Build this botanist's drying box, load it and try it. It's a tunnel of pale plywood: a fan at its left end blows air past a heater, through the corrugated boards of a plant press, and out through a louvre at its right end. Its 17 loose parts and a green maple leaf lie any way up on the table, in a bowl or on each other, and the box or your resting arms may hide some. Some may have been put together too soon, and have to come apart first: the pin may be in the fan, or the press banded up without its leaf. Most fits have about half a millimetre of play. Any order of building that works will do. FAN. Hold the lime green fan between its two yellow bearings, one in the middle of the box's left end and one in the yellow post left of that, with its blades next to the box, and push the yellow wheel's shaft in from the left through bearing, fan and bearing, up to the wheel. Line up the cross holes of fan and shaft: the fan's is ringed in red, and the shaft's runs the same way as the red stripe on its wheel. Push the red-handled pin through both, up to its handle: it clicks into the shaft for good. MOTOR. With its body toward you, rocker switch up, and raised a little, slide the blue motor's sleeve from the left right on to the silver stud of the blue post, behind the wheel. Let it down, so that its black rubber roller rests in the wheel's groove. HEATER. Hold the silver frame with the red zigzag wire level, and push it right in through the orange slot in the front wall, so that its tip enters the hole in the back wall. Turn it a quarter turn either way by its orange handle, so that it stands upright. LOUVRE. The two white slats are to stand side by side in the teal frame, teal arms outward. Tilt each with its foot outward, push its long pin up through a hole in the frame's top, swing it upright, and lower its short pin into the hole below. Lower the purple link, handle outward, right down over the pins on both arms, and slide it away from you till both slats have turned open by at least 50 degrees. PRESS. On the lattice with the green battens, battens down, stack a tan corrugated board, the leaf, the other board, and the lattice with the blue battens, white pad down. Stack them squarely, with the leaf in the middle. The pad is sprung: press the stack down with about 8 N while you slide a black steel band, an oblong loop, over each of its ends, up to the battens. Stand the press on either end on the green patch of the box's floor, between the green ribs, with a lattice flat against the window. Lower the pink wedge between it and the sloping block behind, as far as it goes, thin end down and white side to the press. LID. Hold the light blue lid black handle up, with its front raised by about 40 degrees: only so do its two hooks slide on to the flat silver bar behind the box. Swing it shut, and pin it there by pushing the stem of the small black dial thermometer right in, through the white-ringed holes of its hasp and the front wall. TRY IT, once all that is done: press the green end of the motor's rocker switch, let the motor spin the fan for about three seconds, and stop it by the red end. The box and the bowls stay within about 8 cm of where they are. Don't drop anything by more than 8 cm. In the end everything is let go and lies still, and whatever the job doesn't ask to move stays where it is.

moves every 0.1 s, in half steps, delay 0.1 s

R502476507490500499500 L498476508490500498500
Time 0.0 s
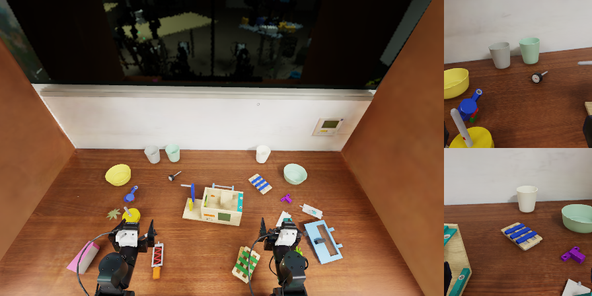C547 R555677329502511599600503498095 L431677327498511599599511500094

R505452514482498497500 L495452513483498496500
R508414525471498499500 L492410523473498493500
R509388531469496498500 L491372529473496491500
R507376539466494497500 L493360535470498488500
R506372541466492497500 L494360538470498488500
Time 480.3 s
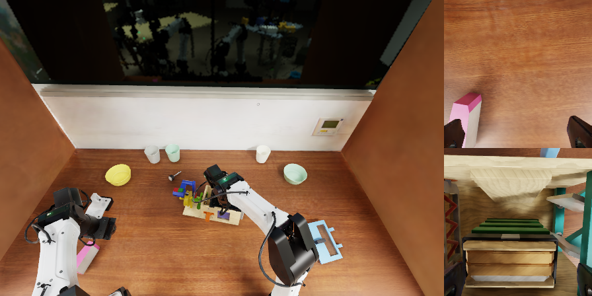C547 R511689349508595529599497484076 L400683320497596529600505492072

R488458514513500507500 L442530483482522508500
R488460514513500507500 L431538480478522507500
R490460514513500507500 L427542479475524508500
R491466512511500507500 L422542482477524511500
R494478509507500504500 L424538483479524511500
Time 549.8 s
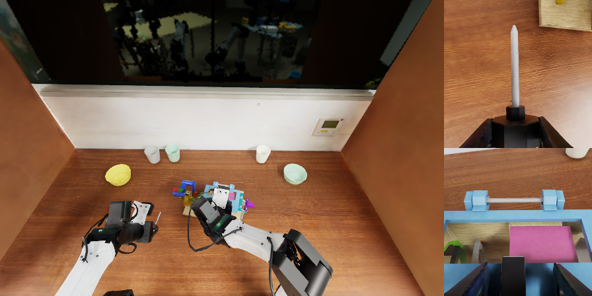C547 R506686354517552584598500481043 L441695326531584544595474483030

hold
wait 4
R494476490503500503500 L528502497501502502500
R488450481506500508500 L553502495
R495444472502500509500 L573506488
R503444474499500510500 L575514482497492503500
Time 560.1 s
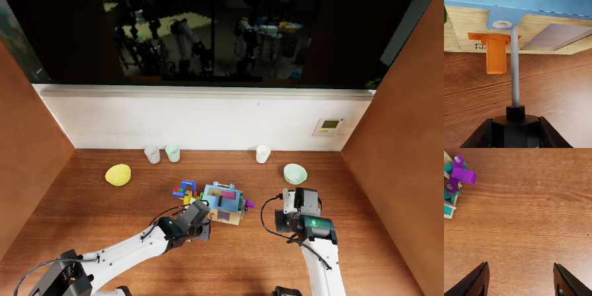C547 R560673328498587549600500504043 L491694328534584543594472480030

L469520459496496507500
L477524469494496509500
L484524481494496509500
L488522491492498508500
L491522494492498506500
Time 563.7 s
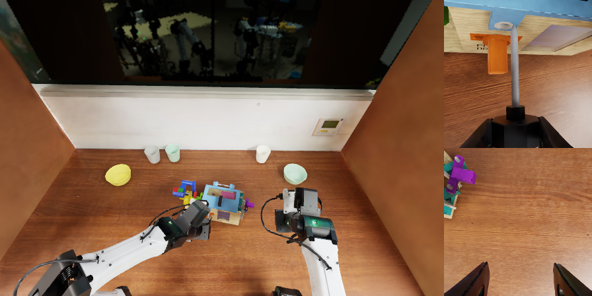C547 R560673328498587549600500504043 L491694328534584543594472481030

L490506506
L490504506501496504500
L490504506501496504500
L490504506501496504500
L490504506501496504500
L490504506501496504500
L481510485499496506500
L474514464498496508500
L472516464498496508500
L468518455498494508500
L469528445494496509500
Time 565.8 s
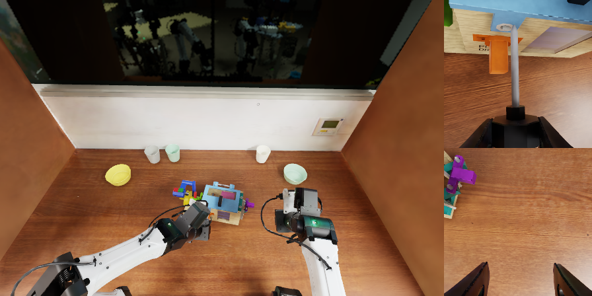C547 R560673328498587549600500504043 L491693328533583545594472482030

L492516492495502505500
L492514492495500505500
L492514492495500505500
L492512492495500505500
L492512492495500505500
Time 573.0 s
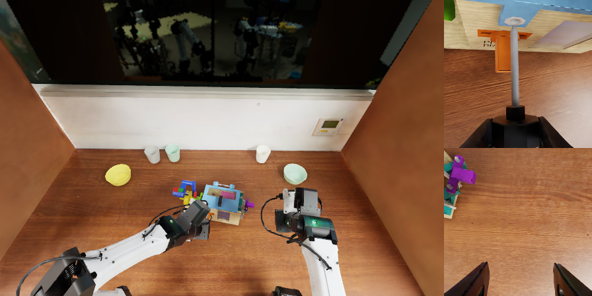C547 R560673328498587549600500504043 L490695328531586542595474482030

L493502496
L493502496
L491504496
L491506496
L491508496
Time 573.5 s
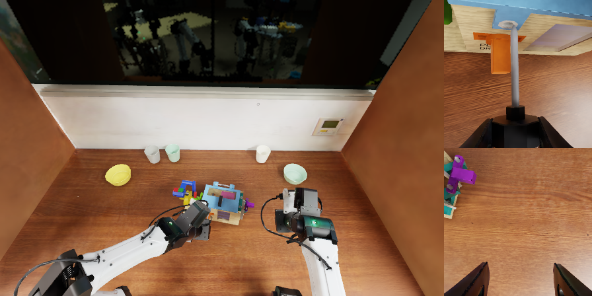C547 R560673328498587549600500504043 L491694328532584544595473481030

L493510494
L493510494
L495510495
L497510495
L500510492494502500500
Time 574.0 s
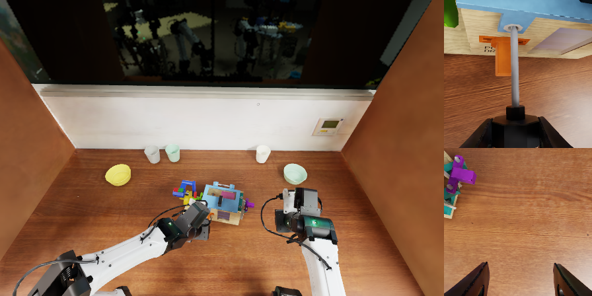C547 R560673328498587549600500504043 L490694329531584546595475483030

L500510492494504499500
L502508492494504499500
L502508492496504499500
L503504495
L501504494
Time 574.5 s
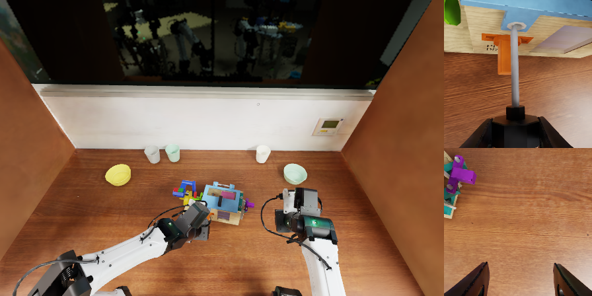C547 R560673328498587549600500504043 L490695328530584545595475483030

L503502497
hold
hold
hold
L500500502
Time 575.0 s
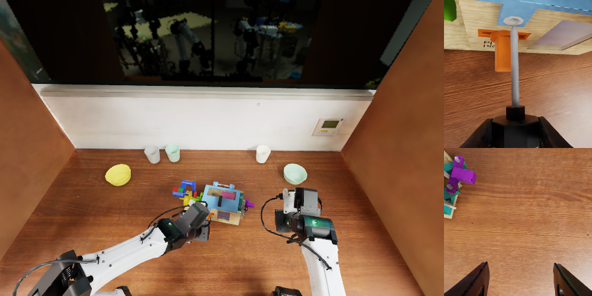C547 R560673328498587549600500504043 L490695328531584544595474482030

L499500504
L499498506500498498500
L500498508
L500496508
L500496506502498499500
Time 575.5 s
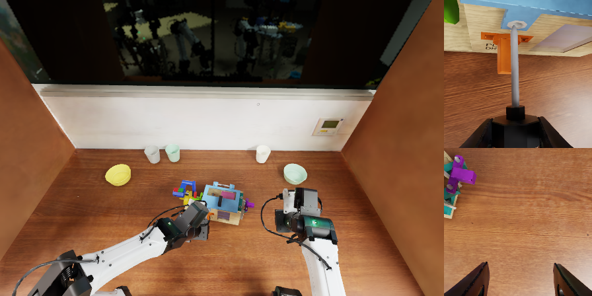C547 R560673328498587549600500504043 L490695329532584544595474483030

L502496507
L502496509
L503498505
L506498501
L506498501
L506498501
L503498503
L503498503
L503498503
L503498503
L503498503
L503498503
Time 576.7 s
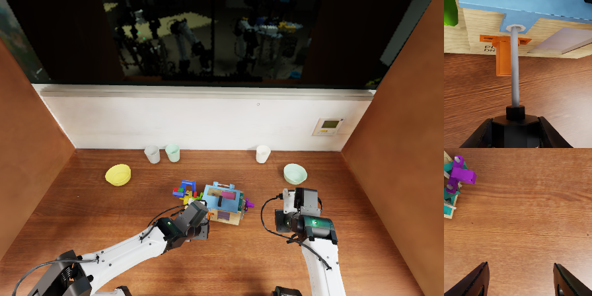C547 R560673328498587549600500504043 L490695329532584544595473483030

L503498503
L503498503
L503498503
L501496502
L501496502
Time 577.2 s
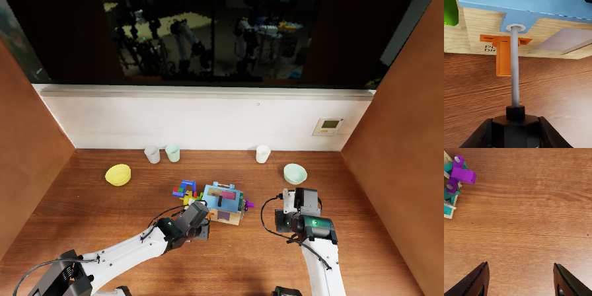C547 R560673328498587549600500504043 L490695329531584545595473483030

L501496502
L501496502
L501496502
L501496502
L501496502
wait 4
L503498505500502498500
L506498510
L509496515
L511496515
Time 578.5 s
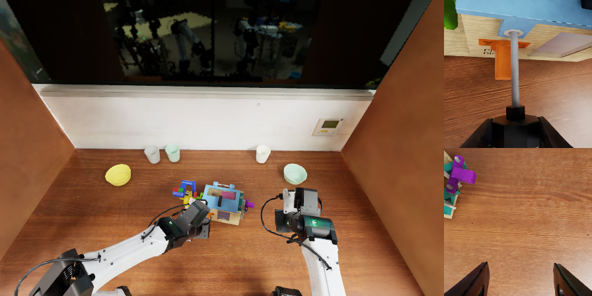C547 R560673328498587549600500504043 L491695330531583545595473483030

L510494517
L511492515
L511494515500506498500
L510494517500508498500
L511494515500508498500
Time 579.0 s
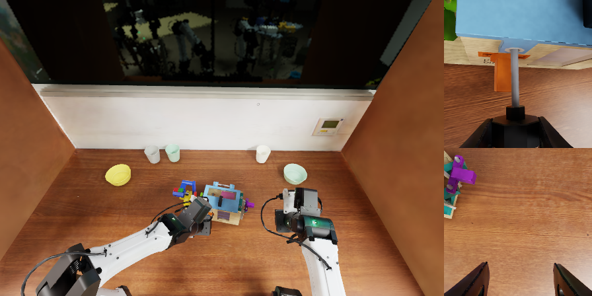C547 R560673328498587549600500504043 L491695333530584546595474485030

L511494515499508496500
L511494515499506496500
L509496515499506496500
L509496515499508498500
L509496515499508498500
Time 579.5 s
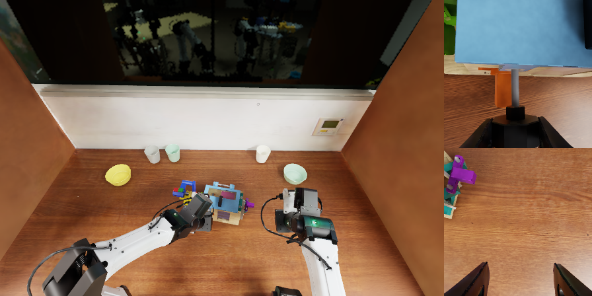C547 R560673328498587549600500504043 L492695336530584545595475484030

L509496513499506498500
L509498513499506498500
L509498515497506497500
L508498510497508497500
L508498510497508497500
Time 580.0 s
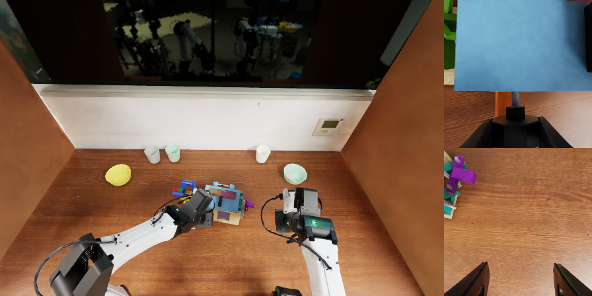C547 R560673328498587549600500504043 L492695340529584545596475484030

L508500510499508498500
L507500512499506498500
L506500510499506498500
L501500511
L500500506
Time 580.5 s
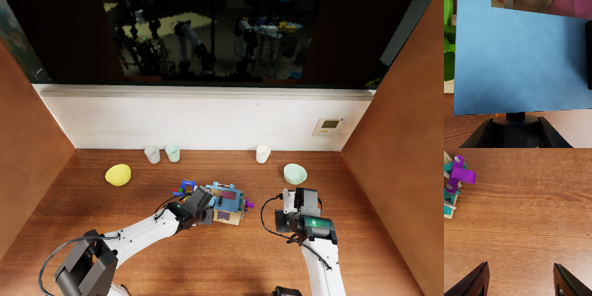C547 R560673328498587549600500504043 L493695342529585545596476484030

L501500504
L501500504
L503500505
L501500504
L501500504
L501500504
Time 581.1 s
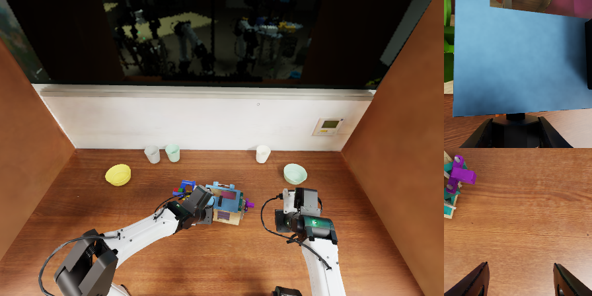C547 R560673328498587549600500504043 L493695342530585544595475483030

L501500504
L503500505
L503500505
L501500504500502498517
L503500505500500498517
L502502500500500500510
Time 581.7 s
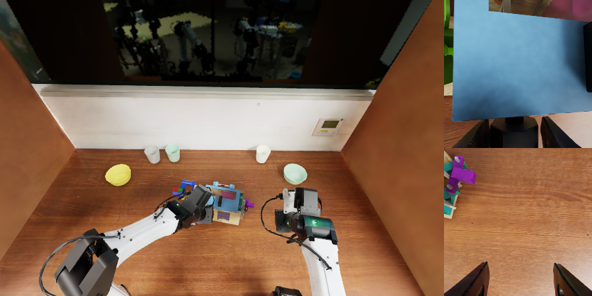C547 R560673328498587549600500504043 L493694343531584544595475482041

L499504498
L499502496
L499502496
hold
L499502498
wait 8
L498476493503500497500
L495450488506500493500
L488434481506500493500
L487424478508500494500
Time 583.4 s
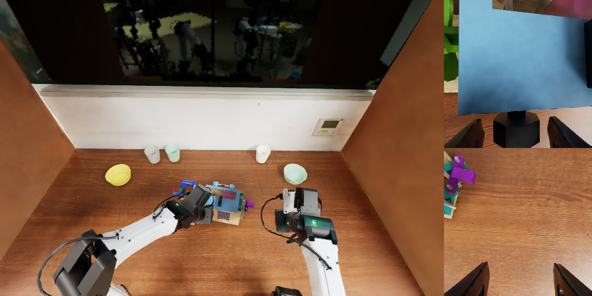C547 R560673328498587549600500504043 L492693341530585543595475482046

L490444483505500495500
L496464493503500497500
L497480495500500500500
L499482498
L503478503
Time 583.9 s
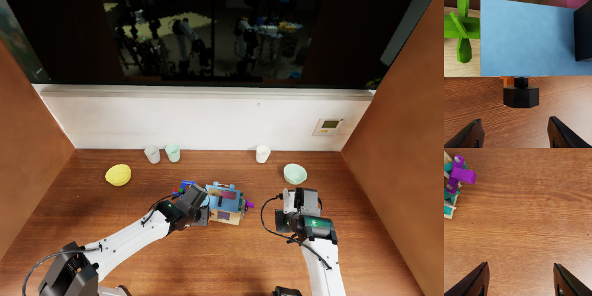C547 R560673328498587549600500504043 L489688337530586542595476482046

L505478503505500495500
L505476503505500495500
L505478503505500495500
L505478505505500495500
L505478505505500495500
L503482503
L502490500
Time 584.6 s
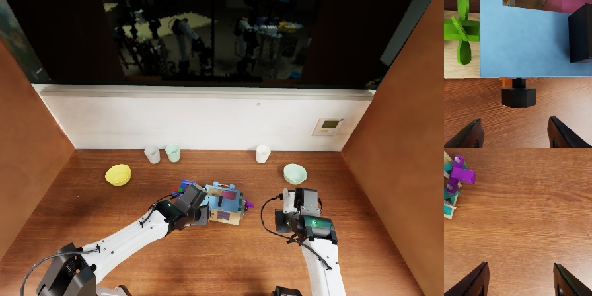C547 R560673328498587549600500504043 L489686338531585543595475482046

hold
hold
hold
L488496515492500508491
L476490529484500514491
L464480551483502518478
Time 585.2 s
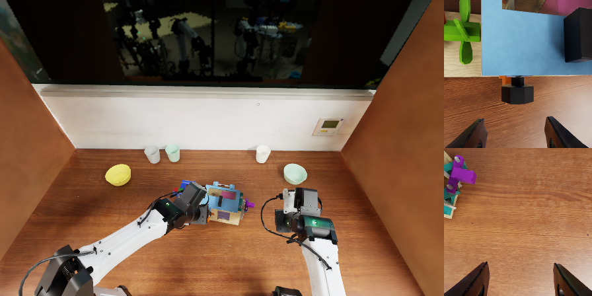C547 R560673328498587549600500504043 L488683338530586542595476483040

L454484558482504520482
L456486553485506517492
L455492556488508515488
L450500557485508517488
L444506564485508519495
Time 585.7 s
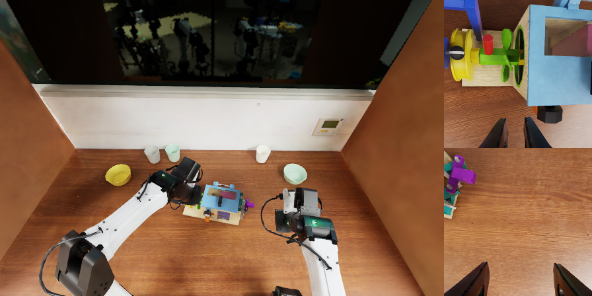C547 R560673328498587549600500504043 L478675349520592533598484486010

L464514544488508514500
L462522542488508514494
L459530539485508517494
L453534546485506517500
L459536539485504517500
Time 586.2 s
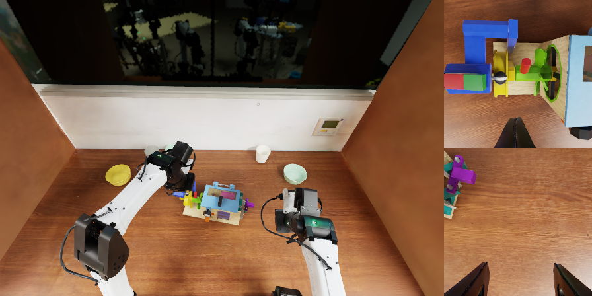C547 R560673328498587549600500504043 L470674359513596526598491485000

L467528531487506517500
L472520528492506516500
L476518523495504513500
L479528511493502513500
L481538501489500512500
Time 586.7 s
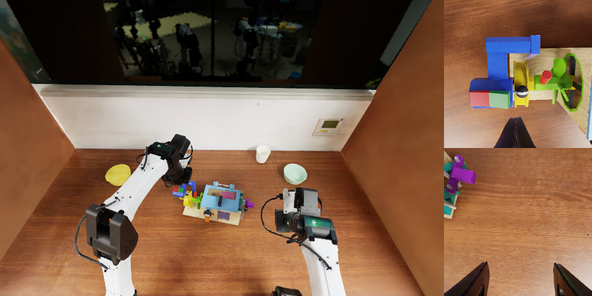C547 R560673328498587549600500504043 L466674365508597523598496482000

L484546498489500510500
L485548496489500510500
L483550494487500509500
L482554489485500511500
L484550492487500511500
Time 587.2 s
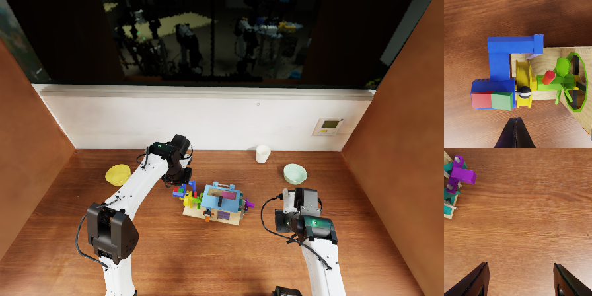C547 R560673328498587549600500504043 L466675365508597522598496481000

L484550492487500509500
L484548492487498509500
L484548492487498509500
L485544494487498509500
L485544494487498509500
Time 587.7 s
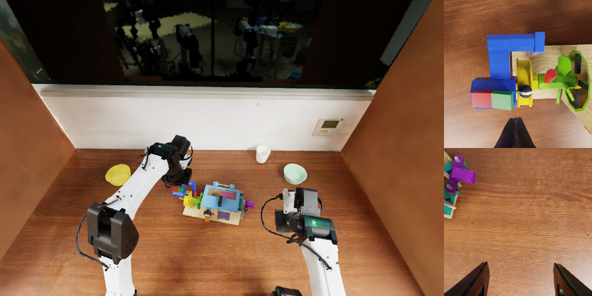C547 R560673328498587549600500504043 L465676364507598521598497481000

L487538495490500508500
L489524495495500505500
L494508499
hold
hold
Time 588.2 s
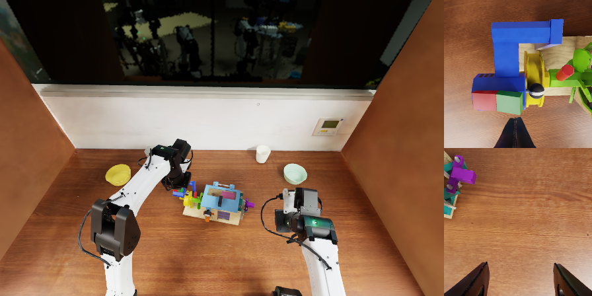C547 R560673328498587549600500504043 L463682363504599516598499482000

hold
L502510500498500500500
L502520499498500501500
L503532497
L502540492493500502500
L504542493493500502500
